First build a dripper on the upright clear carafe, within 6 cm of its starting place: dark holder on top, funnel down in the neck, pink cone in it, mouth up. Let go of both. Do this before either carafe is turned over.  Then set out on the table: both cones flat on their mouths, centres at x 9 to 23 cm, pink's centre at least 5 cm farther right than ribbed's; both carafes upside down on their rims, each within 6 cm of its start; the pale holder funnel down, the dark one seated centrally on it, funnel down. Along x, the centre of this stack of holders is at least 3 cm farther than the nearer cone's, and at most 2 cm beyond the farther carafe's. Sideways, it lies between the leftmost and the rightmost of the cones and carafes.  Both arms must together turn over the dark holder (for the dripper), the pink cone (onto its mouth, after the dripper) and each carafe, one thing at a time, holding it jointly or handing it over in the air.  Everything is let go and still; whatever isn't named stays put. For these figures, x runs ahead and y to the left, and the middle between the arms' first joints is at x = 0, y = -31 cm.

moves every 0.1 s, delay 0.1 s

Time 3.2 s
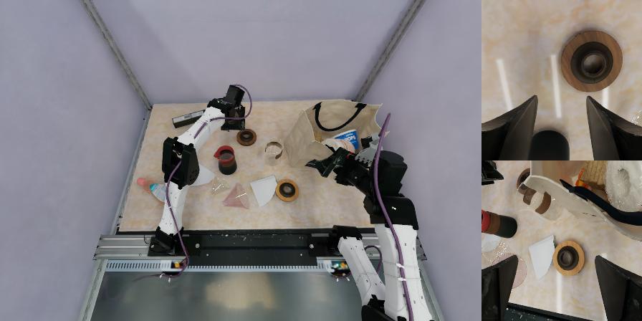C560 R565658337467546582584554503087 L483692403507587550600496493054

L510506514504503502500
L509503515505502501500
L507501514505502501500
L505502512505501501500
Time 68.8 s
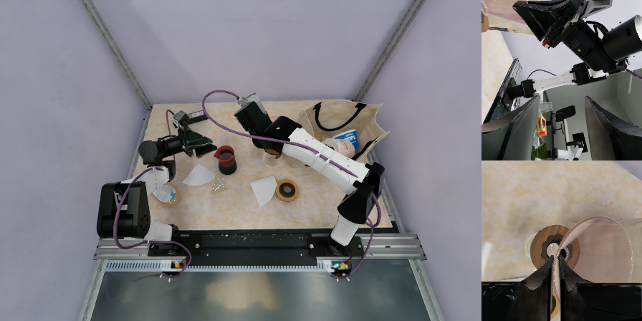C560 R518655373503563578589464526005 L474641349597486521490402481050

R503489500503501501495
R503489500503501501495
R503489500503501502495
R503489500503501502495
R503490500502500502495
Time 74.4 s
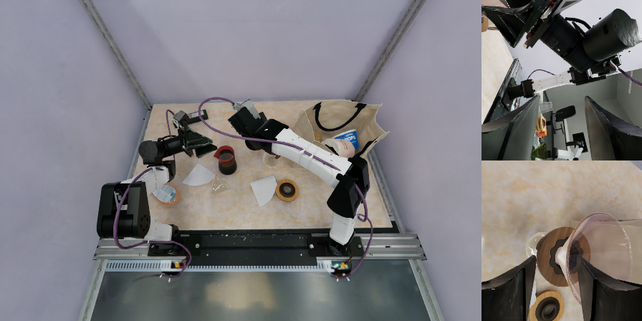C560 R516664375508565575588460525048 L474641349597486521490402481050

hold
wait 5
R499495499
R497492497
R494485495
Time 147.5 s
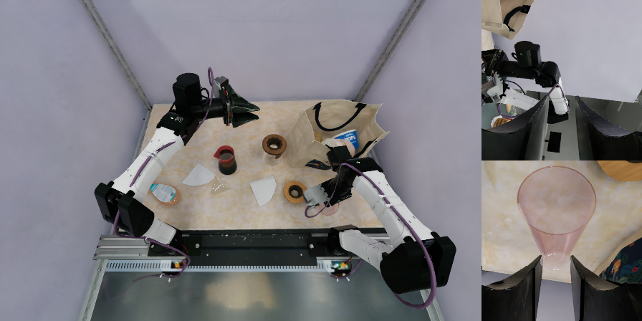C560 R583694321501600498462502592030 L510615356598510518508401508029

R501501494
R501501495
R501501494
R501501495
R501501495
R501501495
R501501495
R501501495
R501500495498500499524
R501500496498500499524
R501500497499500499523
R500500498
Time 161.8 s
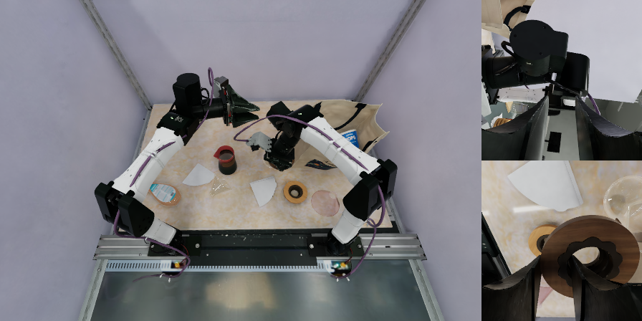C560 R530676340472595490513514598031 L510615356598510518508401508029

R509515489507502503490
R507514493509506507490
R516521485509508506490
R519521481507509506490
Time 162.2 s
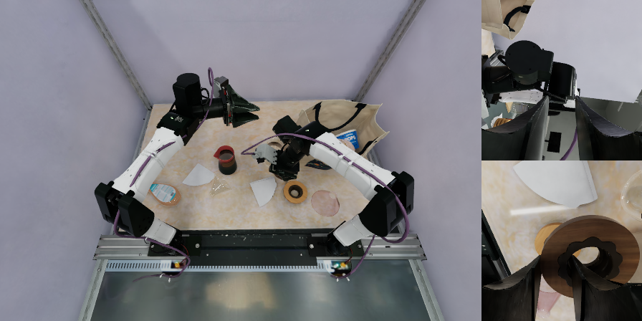C560 R535682333470595493513512598031 L510615356598510518508401508029

R515515489507508505490
R514519493505507503490
R512522496504506502490
R512525495503505501490
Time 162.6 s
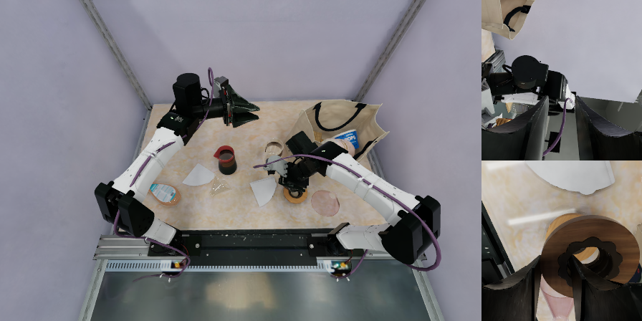C560 R541687325465594500518507598031 L510615356598510518508401508029

R511522496502505500490
R507514500503504501490
R503512504503503500490
R502513506502503500490
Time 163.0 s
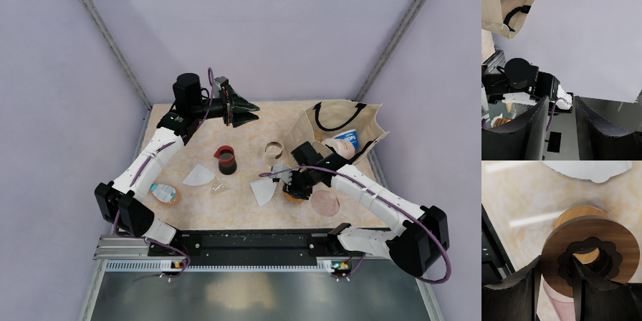C560 R545694321465594501521507598031 L510615356598510518508401508029

R501514506502503499490
R502514505
R502512505
R502511506
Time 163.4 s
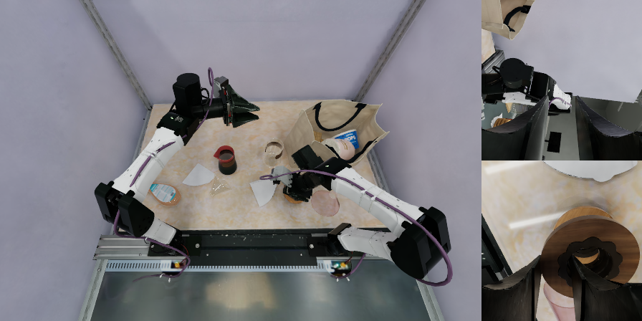C560 R545697321464593502522507597031 L510615356598510518508401508029

R502511506
R502509506
R502507506
R502504507
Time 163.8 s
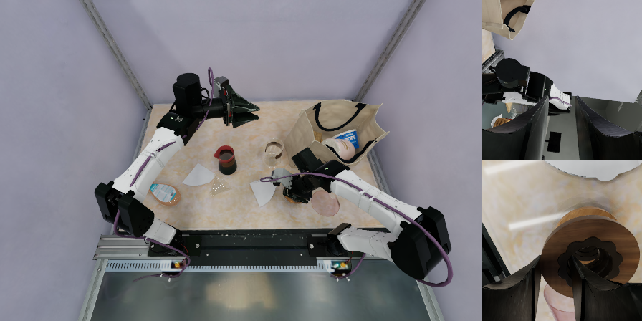C560 R545699321464593502522506597031 L510615356598510518508401508029

R502503507
R502503506
R503503505
R503503505
R503503505
R503503505
R503504505
R503504505
R503504505
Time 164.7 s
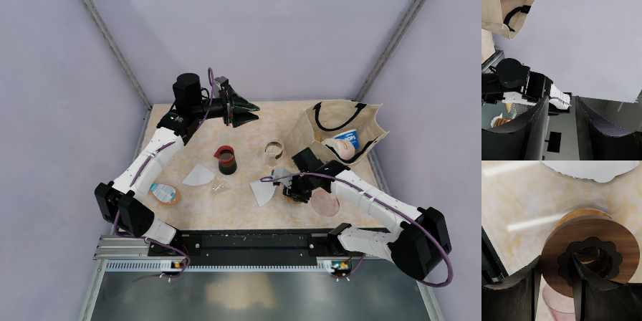C560 R545699321463593503522505597031 L510615356598510518508401508029

R503503504
R503504504
R503504504
R503504504
R503504504
R503504504
R503504503
R502503502
R501503501
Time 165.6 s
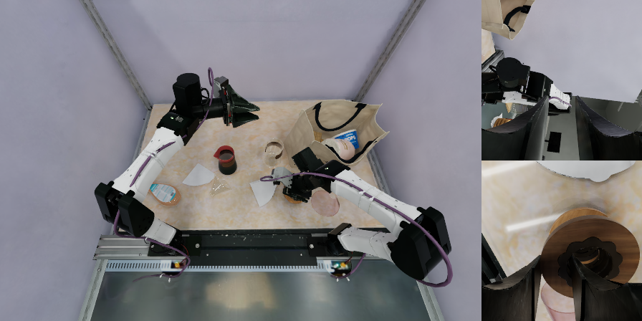C560 R545700322464593504523504597031 L510615356598510518508401508029

R501502500
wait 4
R501505501500500500490
R501507501501500501490
R501509501502500502490
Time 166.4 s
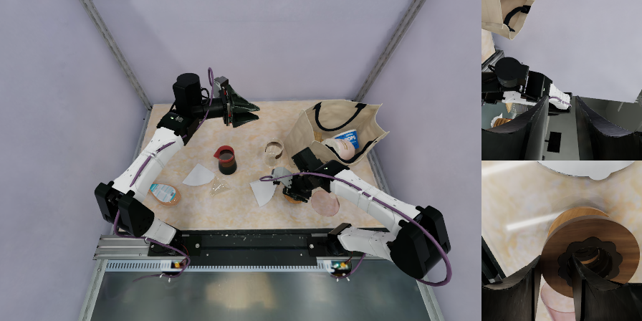C560 R546700322465594505524504597031 L510615356598510518508401508029

R501508502503499503490
R499506504504499504490
R498504505505499504490
R497503505506498505490
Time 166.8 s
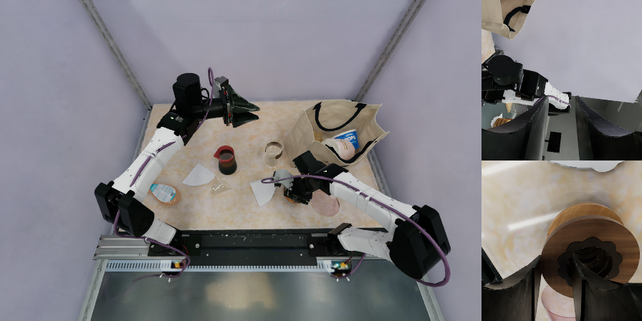C560 R548705322465594505526505596031 L510615356598510518508401508029

R496502505506497505490
R496500505505497505490
R495497505504497504490
R494495504503497504490
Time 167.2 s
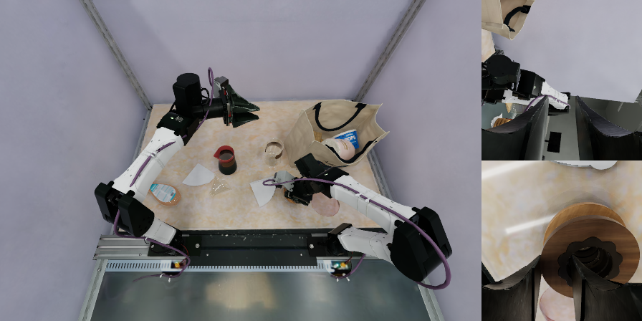C560 R548707322464593508527502596031 L510615356598510518508401508029

R494495502503497504490
R495495501502497503490
R495495501502497503490
R495495500502497503490
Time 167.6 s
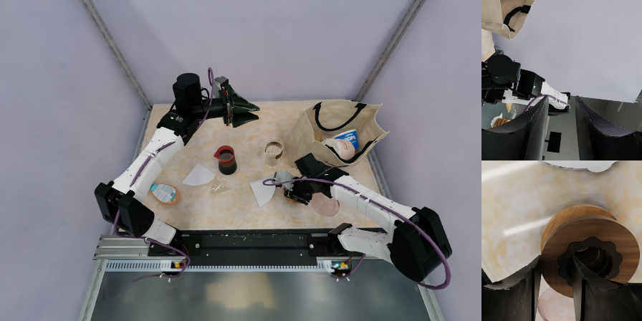C560 R548707323464593509527501596031 L510615356598510518508401508029

R495495500502497503490
R495495500502497503490
R495495500502497503490
R495495500502497503490
R496496500502497503490
R496497500501497502490
R497499500
R498500499
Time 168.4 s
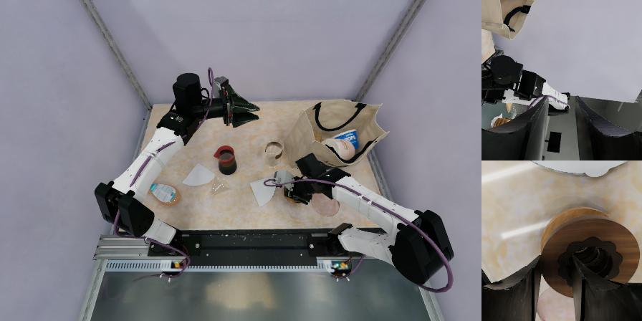C560 R547706323461592510525500597031 L510615356598510518508401508029

hold
hold
hold
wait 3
R500503499498499500490
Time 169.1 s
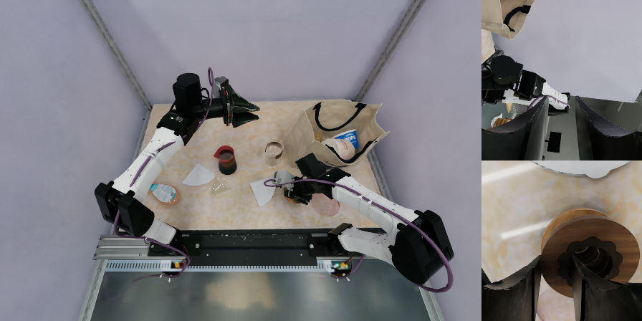C560 R547706323461592510525500597031 L510615356598510518508401508029

R501506498497500499490
R501507498497500498490
R502509498496500497490
R502510497495500497490
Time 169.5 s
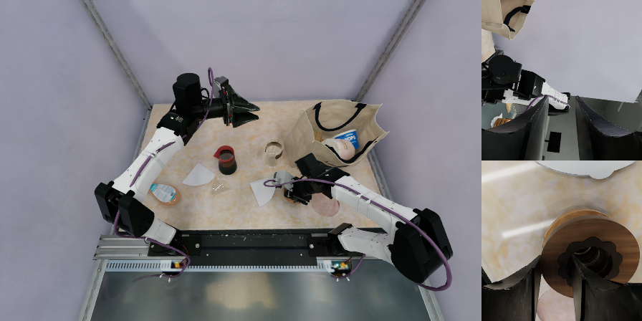C560 R547707323461592508524502597031 L510615356598510518508401508029

R502509498496501497490
R502506499497500498490
R501503499
R501502500
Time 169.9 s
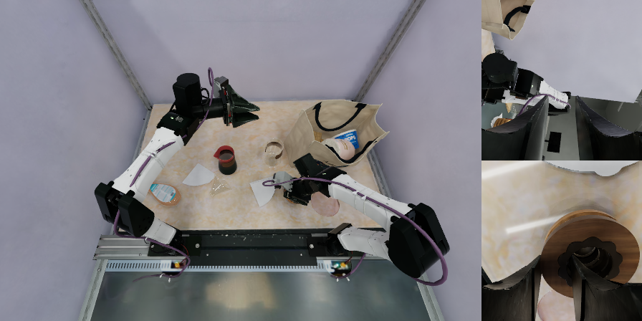C560 R547709322463593505524504597031 L510615356598510518508401508029

R501502499
R501502499
R501502499
R501502499
R501502499
R501502499
R501502499
R501502499
R500500500500500500490
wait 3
R500500500500500500515
R500500500500500500515
R500500500500500500514
hold
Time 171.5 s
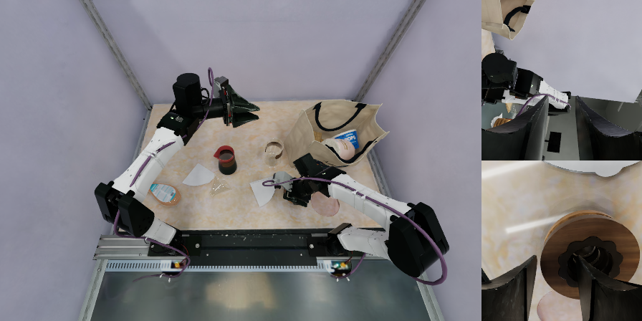C560 R547709322463593505524504597044 L510615356598510518508401508029

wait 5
R500495500
R500489500
R500480500
R501471500
R499461506502498499500
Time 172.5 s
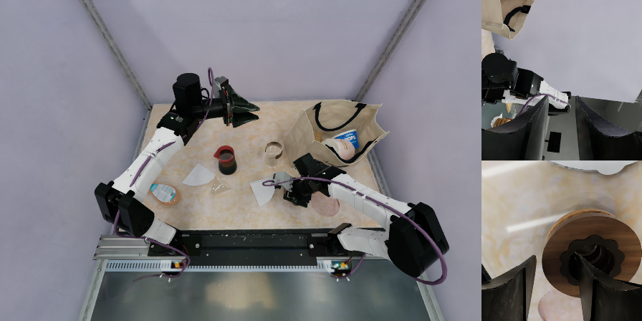C560 R547708322463593504524505597045 L510615356598510518508401508029

R499456510503495498500
R498457516504490495500
R498461521504486491500
R498466525504482488500
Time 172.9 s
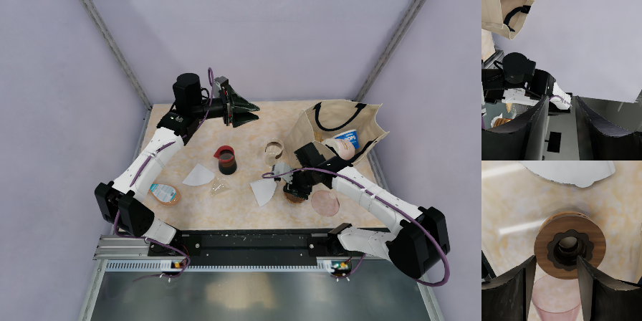C560 R545695328462592507519500598045 L510615356598510518508401508029

R499469529505480485500
R499469529506478484500
R499469530507477484500
R499470529506477484500
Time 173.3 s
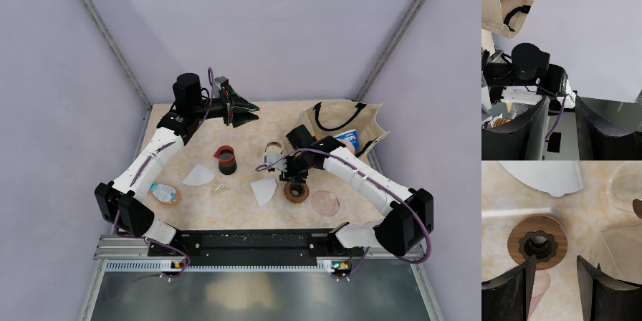C560 R541685338469595507500493600045 L510615356598510518508401508029

R500472528506477484500
R499474527505477483500
R499476525505476483500
R498478524504476483500
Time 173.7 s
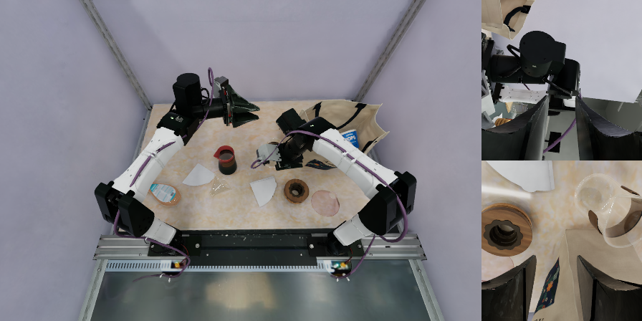C560 R537677350478597508477487596045 L510615356598510518508401508029

R499479522504476483500
R504485513502483486500
R504492512502483487500
R505497510501485487500
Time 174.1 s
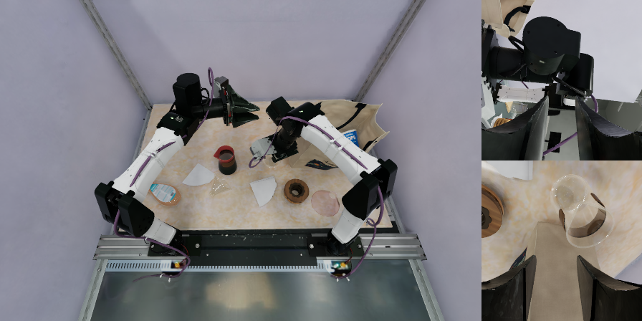C560 R534672359486599509455486588045 L510615356598510518508401508029

R503498514502485488500
R503502512501488490500
R506505507501492492500
R507505503501495493500
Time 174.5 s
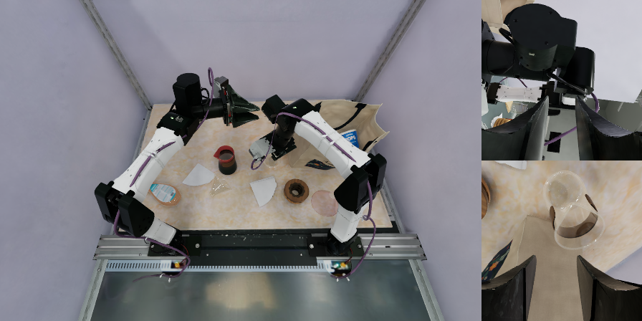C560 R532673363491599509444488582045 L510615356598510518508401508029

R507505502501497494500
R507507503501498495500
R507510503500498495500
R507512504500499495500
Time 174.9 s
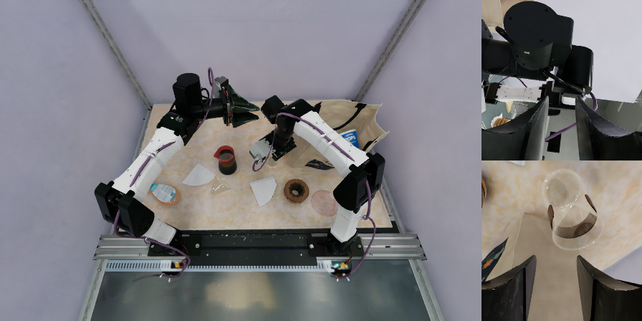C560 R533674364492599509441488580045 L510615356598510518508401508029

R506509503500499495500
R506508502500500495500
R506506501500500496500
R506505500500500496500
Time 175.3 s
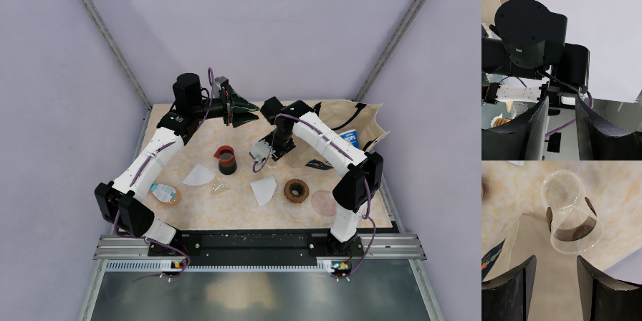C560 R532676364493599510439488579045 L510615356598510518508401508029

R507505499500500496500
R507504499500501496500
R507503499500501496500
R506502499500501496500
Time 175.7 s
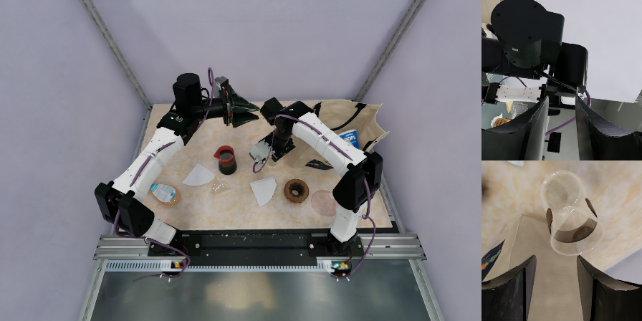C560 R532676364493599509439488578045 L510615356598510518508401508029

R507502499500501496500
R507502500500501496500
R507502500500501496500
R507502500500501496500
R507502499500501496500
R507502499500501496500
R506502499500501496500
R505502499499501497500
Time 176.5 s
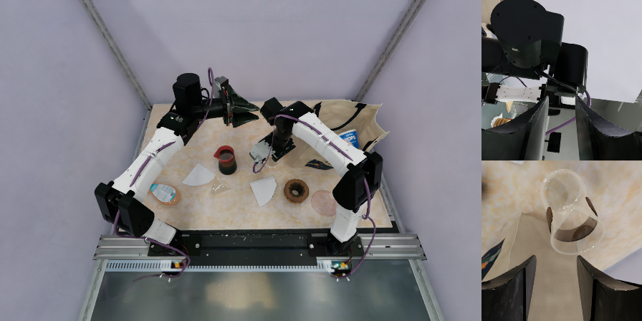C560 R533676365494599510439488578045 L510615356598510518508401508029

R505502498499501497500
R505502498499501497500
R505502498499500497500
R505502498499501497500
R505502498499501497500
R505502498499501497500
R505502498499501497500
R505502498499501497500
R504502498
R504502498
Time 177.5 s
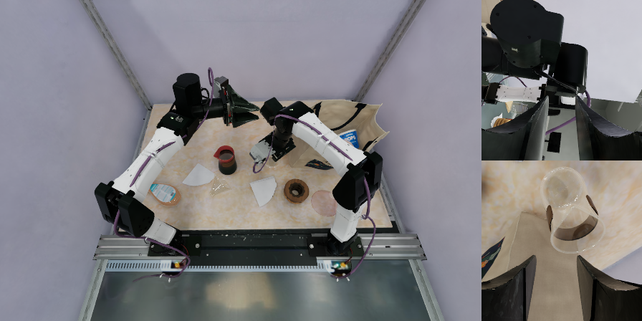C560 R533676365495599510439488579045 L510615356598510518508401508029

R503501498
R503500498
R502500497
R502500498
R502500498
R503502499499501499488
